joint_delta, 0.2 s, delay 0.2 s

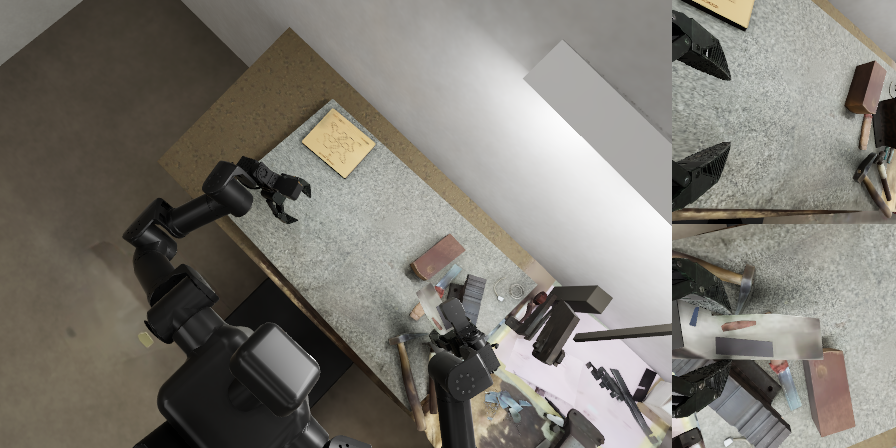R joints -47 -61 48 -122 11 69 86, 424 -284 155, 6 17 -98, 96 -29 1, 57. L joints 3 48 6 -127 -8 45 -84, 380 260 130, 17 -55 -82, -96 -29 0, 78. Camera 257 18 1407, 12 11 -99, 71 -71 1

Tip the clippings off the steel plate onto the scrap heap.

R579410397613414372453483 L500500500500500500500501
